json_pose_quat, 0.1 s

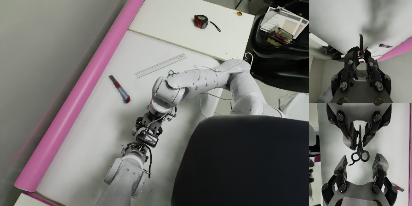R 320 -117 124, 16 63 -76, 98 -5 17, 78. L 321 -70 117, 13 -45 -88, 99 -4 16, 13. Camera 211 23 917, 15 -35 -92, -92 -39 0
{"right": {"position": [0.320, -0.117, 0.124], "rotation": [0.175, -0.658, -0.668, -0.300], "gripper": 0.078}, "left": {"position": [0.321, -0.070, 0.117], "rotation": [0.214, 0.712, 0.660, -0.110], "gripper": 0.013}}

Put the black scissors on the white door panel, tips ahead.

{"right": {"position": [0.322, -0.113, 0.119], "rotation": [0.176, -0.660, -0.666, -0.299]}, "left": {"gripper": 0.000}}
